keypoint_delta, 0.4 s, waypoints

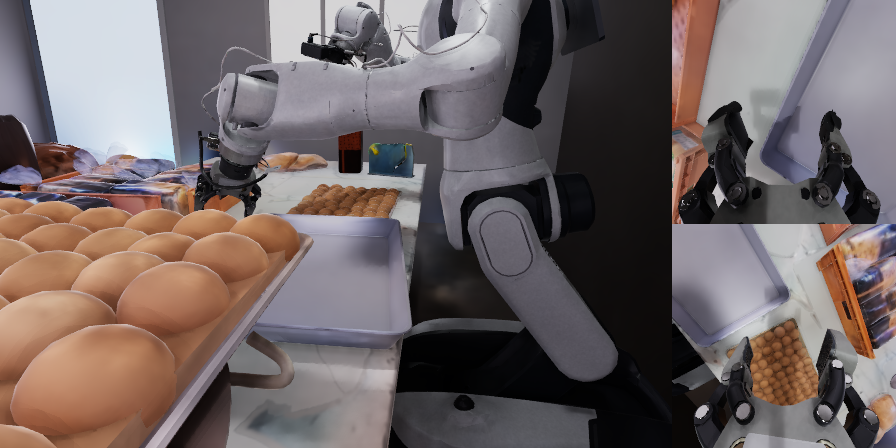R -66 41 1203, -50 82 -28, -76 -26 59, 82. L -219 234 791, -37 84 39, 91 26 31, 84. Camera 399, 0 31 95, 100 0 0

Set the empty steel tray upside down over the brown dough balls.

R464489349547520555546529465 L467542493537515434558532514
